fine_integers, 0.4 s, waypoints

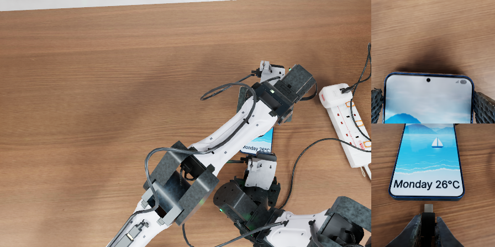R 262 -135 17, 82 -20 -54, -22 -97 3, 11. L 426 -171 18, 45 -8 -89, -20 -98 -1, 77. Camera 44 44 906, 35 -2 -93, -6 -100 0
26176,-13490,1660,26280,-2799,14405,1076,42582,-17120,1813,30013,-3086,7290,7745

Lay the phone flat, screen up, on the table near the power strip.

26413,-13328,1663,26246,-2857,14421,0,41331,-17333,-788,30415,-3231,6822,6580
